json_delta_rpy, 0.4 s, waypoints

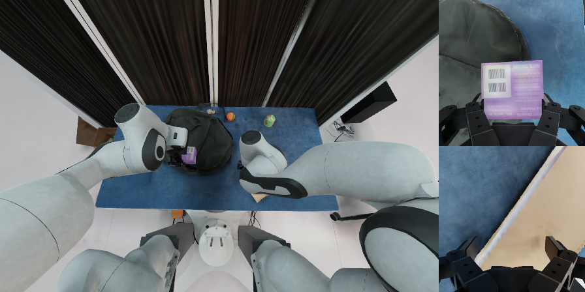R 359 -171 25, -20 -21 -96, -31 -91 26, 85. L 400 151 180, -1 -26 -97, -100 3 0, 58. Camera 187 1 848, 36 0 -93, 4 -100 1

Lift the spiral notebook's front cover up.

{"right": {"position": {"x": -48.6, "y": -14.1, "z": -1.7}, "rotation": {"roll": 1.9, "pitch": 5.9, "yaw": -1.0}}, "left": {"position": {"x": -0.1, "y": -0.2, "z": 0.2}, "grip": 0.22}}
